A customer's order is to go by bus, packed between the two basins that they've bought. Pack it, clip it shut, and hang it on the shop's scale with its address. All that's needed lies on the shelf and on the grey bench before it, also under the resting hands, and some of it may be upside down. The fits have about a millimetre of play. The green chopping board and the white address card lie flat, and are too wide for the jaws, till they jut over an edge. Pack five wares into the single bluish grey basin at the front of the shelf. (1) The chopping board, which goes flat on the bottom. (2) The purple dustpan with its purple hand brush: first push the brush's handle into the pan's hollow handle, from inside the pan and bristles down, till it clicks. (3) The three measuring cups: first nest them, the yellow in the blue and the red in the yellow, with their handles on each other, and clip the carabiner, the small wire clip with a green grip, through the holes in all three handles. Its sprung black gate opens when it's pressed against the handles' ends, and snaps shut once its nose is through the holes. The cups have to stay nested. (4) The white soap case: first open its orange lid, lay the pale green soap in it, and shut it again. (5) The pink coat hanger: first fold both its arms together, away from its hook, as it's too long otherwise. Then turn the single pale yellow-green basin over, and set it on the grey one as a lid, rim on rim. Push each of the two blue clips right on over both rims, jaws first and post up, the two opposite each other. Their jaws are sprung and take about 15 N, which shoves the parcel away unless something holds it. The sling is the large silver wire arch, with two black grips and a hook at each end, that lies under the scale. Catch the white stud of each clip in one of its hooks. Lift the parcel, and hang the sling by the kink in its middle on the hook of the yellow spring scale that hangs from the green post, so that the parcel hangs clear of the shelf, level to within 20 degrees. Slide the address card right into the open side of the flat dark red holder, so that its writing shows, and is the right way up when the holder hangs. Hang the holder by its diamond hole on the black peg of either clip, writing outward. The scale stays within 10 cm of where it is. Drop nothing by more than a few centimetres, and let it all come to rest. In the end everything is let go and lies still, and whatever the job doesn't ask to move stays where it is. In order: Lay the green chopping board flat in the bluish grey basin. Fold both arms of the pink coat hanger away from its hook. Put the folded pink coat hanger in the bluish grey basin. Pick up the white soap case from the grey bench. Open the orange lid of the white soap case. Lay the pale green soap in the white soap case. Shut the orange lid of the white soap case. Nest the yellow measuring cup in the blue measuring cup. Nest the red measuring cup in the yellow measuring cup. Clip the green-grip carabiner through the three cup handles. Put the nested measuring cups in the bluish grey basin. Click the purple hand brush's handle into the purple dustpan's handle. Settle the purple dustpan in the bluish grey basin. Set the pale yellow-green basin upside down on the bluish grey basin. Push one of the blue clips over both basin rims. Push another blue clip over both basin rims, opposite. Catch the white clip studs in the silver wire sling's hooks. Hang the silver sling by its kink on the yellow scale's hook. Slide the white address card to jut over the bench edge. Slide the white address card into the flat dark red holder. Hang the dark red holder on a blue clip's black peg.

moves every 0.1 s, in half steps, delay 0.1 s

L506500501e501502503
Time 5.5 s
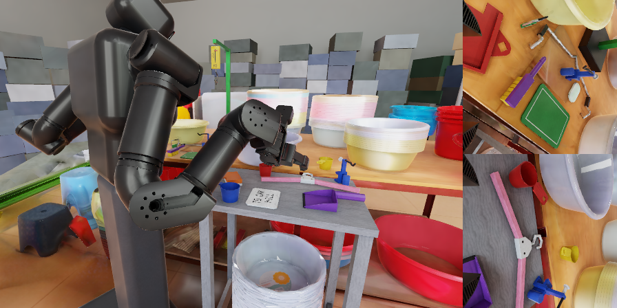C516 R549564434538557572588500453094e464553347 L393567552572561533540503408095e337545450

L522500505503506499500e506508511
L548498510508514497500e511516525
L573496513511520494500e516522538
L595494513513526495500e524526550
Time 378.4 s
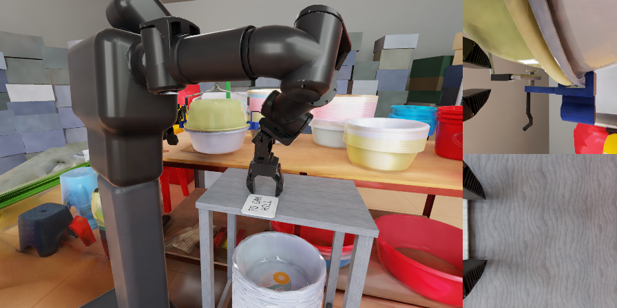C516 R529591432508597524596500471071e531490349 L435523563522463590403499523025e344513524

R498464499
R504458506
R503476503
R504492502
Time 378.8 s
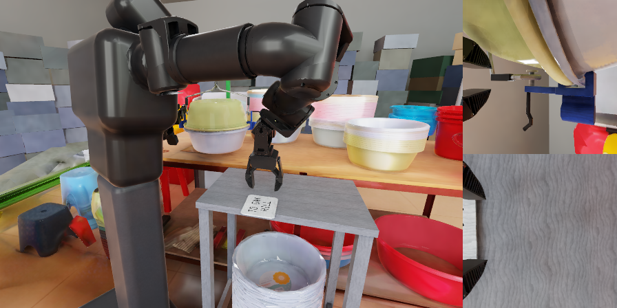C516 R529584432507597524596500471071e530489347 L435523563522463590403499523025e344513524

hold
hold
R498498490505506504500 L493510501491500500500
R494496484510510511500 L487522501484498502500
R493496482512510512500 L484526497482498501500
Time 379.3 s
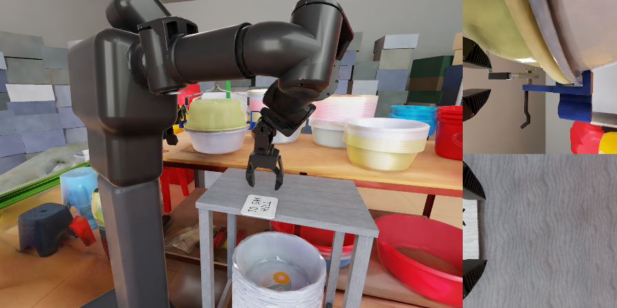C516 R529584431504596527594505467071e528489344 L434525563521468592403500522025e344512524

R495496482511510509500 L484524497482500501500
R493496482510510511500 L486524498480498500500
R492496479512512512500 L486528498479498502500
R492496479512512512500 L486528498479498502500
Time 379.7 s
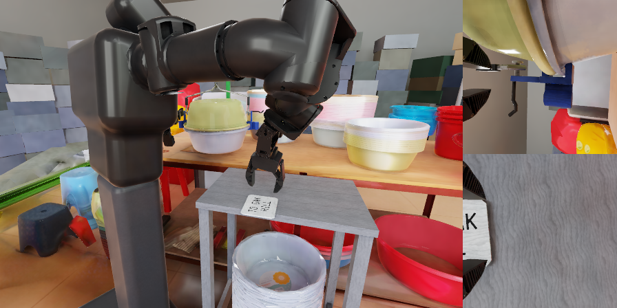C516 R528582427499593535591515461071e521490335 L431530563520481596402503521025e342510524

R491500481509510510500 L487524499484498502500
R493500482509510510493 L487522499483498499500
R489500480512510512493 L485526500480498500500
R491500476512512512495 L486528498479498502500
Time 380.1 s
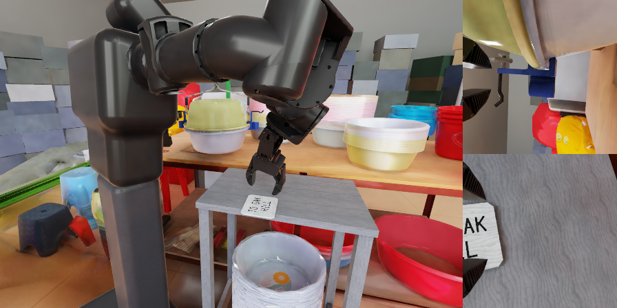C516 R526581424495590544586526457066e513491327 L428535563518494598402506518025e340508524

R491500481509510510500 L488522497484498502500e490496493
R491500481511510509492 L486520496484498502506e490494493
R489500480512510512493 L481526498479496502506
R487500475511512514494 L483524499480496500505
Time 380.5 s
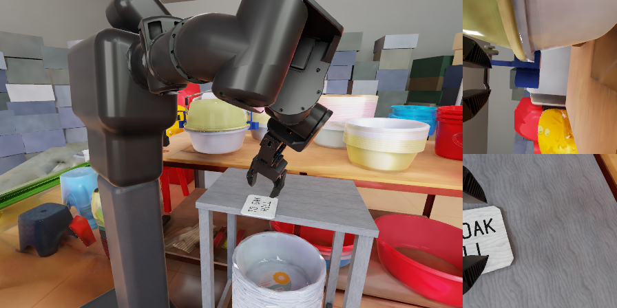C516 R524580420491585552580537453059e505492321 L425540563515508598401507515029e339505523

R494500480509510509500 L487518499485498500500
R492502479509510509492 L486518496484498502500
R489500480512512512492 L483522495479496502500
R489500475514514513495 L483522495479496502500
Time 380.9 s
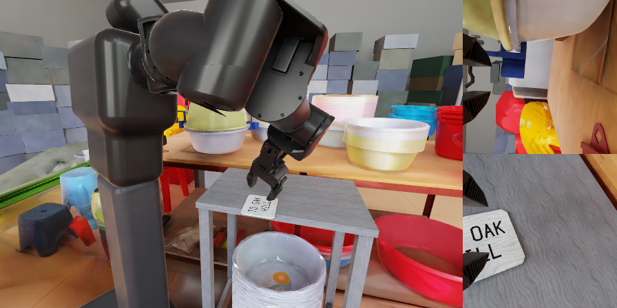C516 R523579416490579560574547451051e496493316 L421545562513522597401508511031e337502523

R492502479509510509500 L488516497485498500500
R492502479509510510492 L488516497485498500506
R492500479512512512492 L483522495481496503506
R492504473512514512494 L483522495479496502500
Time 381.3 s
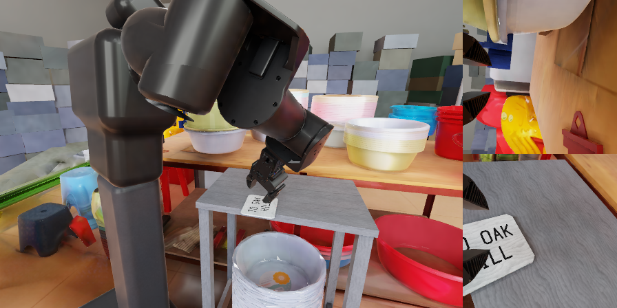C516 R521579413489573568566556450044e488493313 L418549561510535593401508508035e336497523

R492504479509510509500 L488516497485498500500
R492504479509510509492 L486514496487498501500
R490502478513512510492 L483520495482498501500
R490504474512512512494 L483522495479496502500
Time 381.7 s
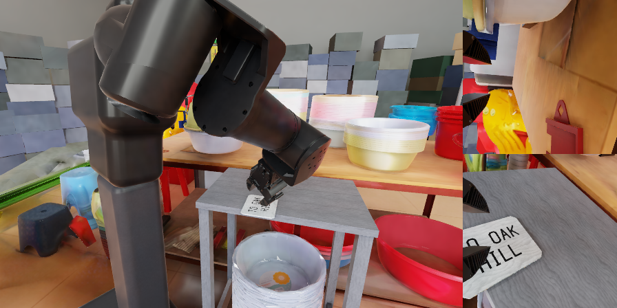C516 R520578409490565575558565451037e480494310 L415553561508546588400508505036e335492523

R492504479509510510500 L485516495484496502500
R494504480509510509492 L486512496487498501505
R492504479513512510493 L483518495482498501505
R491508476513514510495 L483518495480498500500
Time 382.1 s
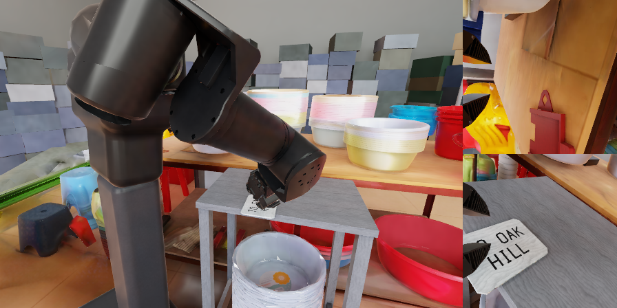C516 R518578406492557581550573454030e474494309 L412558559505558581400507501040e334486522

R492506479511510509500 L485512495485498500500
R493506482511510509500 L485512495487496501500
R495508481511512509500 L481516494482496501500
R494510480513512510500 L481516494482498501500
